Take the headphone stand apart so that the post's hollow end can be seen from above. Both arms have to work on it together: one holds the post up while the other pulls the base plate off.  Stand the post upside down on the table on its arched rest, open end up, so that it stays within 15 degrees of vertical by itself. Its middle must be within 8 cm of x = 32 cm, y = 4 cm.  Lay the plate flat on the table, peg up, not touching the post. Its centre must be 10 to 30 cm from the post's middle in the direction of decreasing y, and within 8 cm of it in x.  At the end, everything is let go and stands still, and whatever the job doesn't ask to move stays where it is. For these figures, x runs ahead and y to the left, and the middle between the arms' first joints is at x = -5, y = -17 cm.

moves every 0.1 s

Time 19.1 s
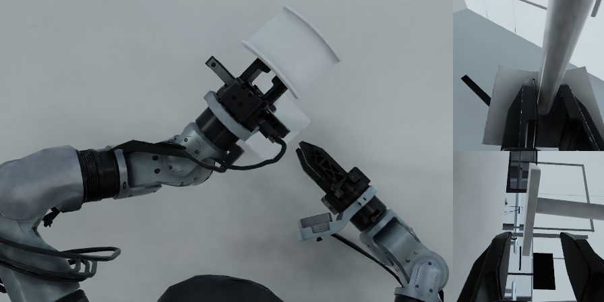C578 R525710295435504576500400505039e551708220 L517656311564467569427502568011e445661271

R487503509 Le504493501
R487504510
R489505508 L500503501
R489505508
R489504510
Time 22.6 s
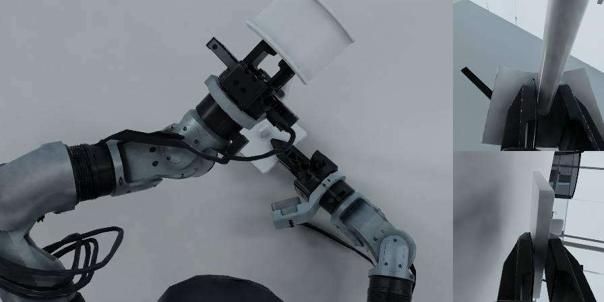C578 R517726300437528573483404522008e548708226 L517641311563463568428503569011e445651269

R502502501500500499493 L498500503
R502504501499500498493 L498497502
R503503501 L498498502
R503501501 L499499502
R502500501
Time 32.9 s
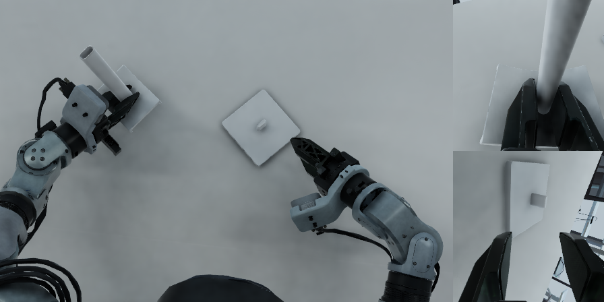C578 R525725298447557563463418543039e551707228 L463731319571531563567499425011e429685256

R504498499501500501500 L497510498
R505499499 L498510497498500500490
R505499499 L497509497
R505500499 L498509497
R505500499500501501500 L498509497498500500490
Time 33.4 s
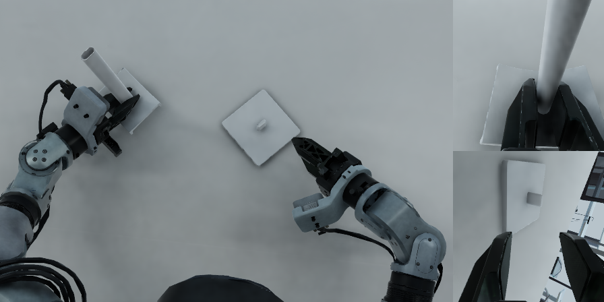C578 R526724298446555564464417542039e552706228 L463734320571532563567498426011e431688256

R505500499 L498508497
R505500499 L498508497
R505500499 L498509497497500500490
R505500499500501500500 L497509497
R505500499 L498510496
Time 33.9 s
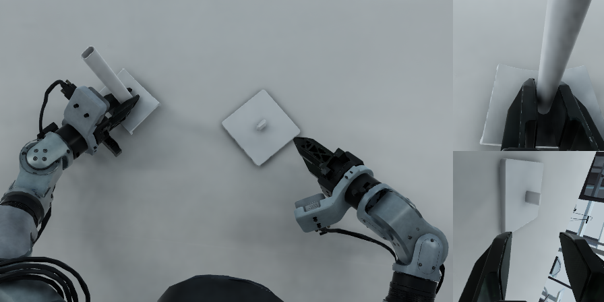C578 R526723298446555564464416541039e552706227 L462736320571533562567497426011e432689256

R505500499501501500500 L498509496
R505499499 L498509496498499500490
R505499500 L498508497
R505500500 L499507497
R504501500 L498505497
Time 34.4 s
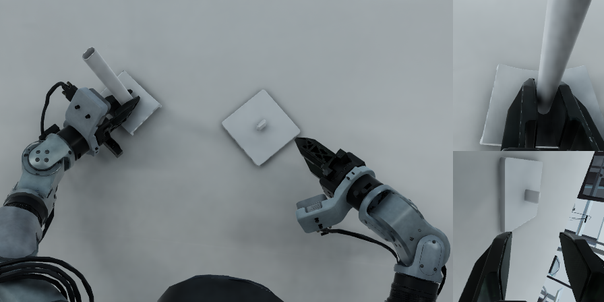C578 R527723298446554564465416541039e552706227 L462738320570533563568496426011e433691256

R504501500 L498504496
R504501500 L499504496
R504501500 L499504496
R503501500 L499504496
R502501499 L499503496
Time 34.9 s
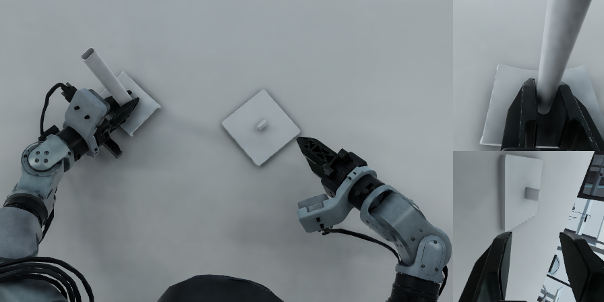C578 R527723298446554565465416541039e552706227 L462738319570534563568496427011e433691256

L500502497
L500501498
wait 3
L500502500500500501490
L500504500500501502490
L500505500500501503490
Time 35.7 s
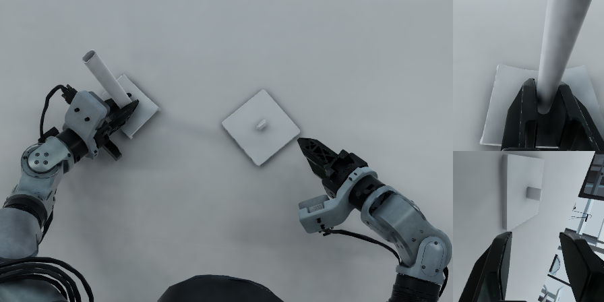C578 R528723298446554565465416541039e552706227 L461739319570535562568496426011e433691256

L500506500
L501506500
L501507500
L501510498
L500500500500500500490
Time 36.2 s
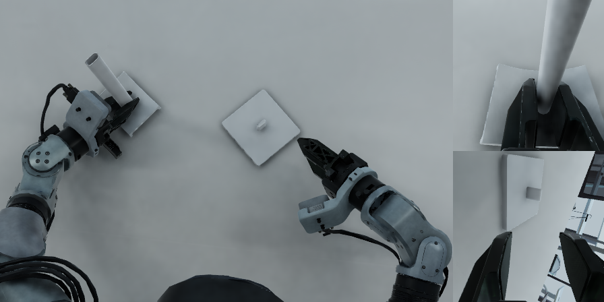C578 R528723298446554565465416541039e552706227 L462739320570533563567499426011e435693256

L500500500
L502501499
L502501500
L502501500500501500515
L502501500500501500515
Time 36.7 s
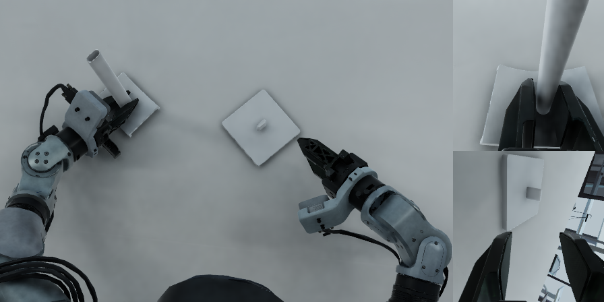C578 R528723298446554565465416541039e552706227 L461739320570534563567499426018e435692256

L501501500500500500512
hold
hold
hold
hold
L499497497500500500513
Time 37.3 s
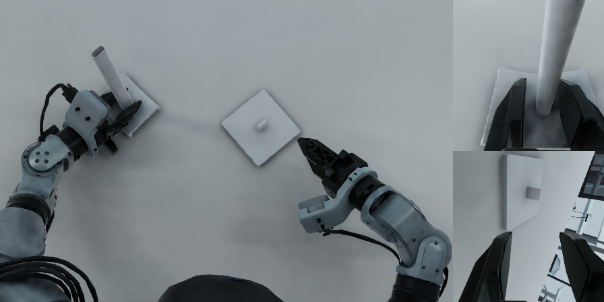C578 R528723298446554565465416541039e552706227 L461739320570533563567499426027e434692256

L496493495500500500513
L492487489500501500519
L489482485500501500513
L485475479500501500512
L484472475500501499506
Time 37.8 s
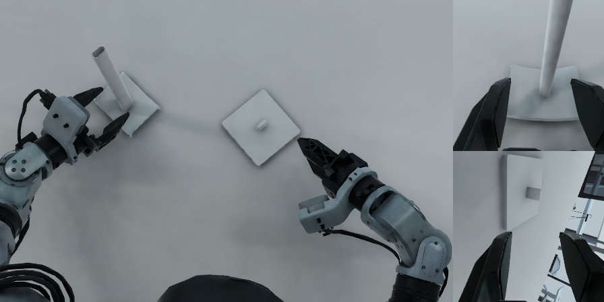C578 R528723298446554565465416541039e552706227 L454731315569535563568500426053e426683252

L485471474
L487472476
L494482485
L499492493
L501498498
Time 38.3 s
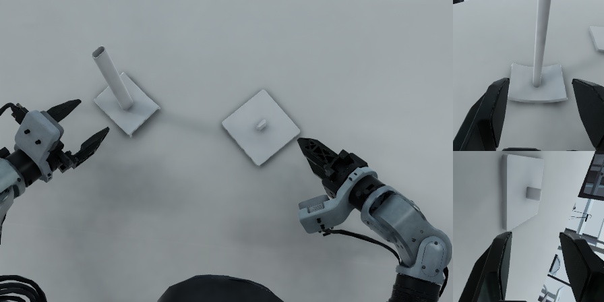C578 R528723298446554565465416541039e552706227 L450723308570534562567499425054e421674247

L498499500
L498499500
L498499500
hold
hold
hold
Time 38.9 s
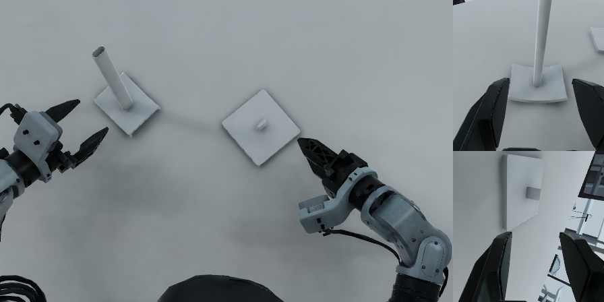C578 R528723298446554565465416541039e552706227 L449723308570534563567499426054e421674247

hold
hold
hold
hold
hold
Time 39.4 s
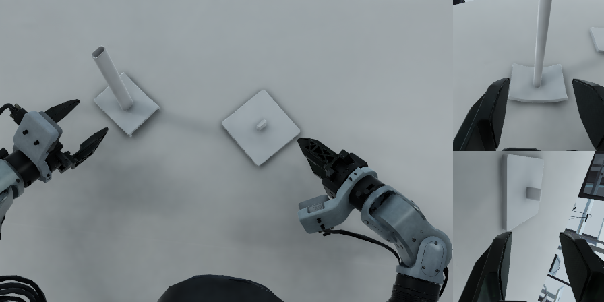C578 R528723298446554565465416541039e552706227 L449723308570534563567499426054e421674247

hold
hold
hold
hold
hold
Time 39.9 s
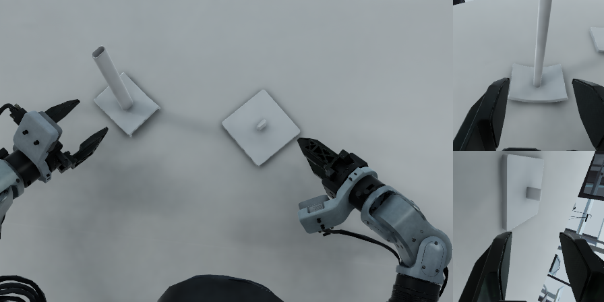C578 R528723298446554565465416541039e552706227 L449723308570534563567499426054e421674246

done
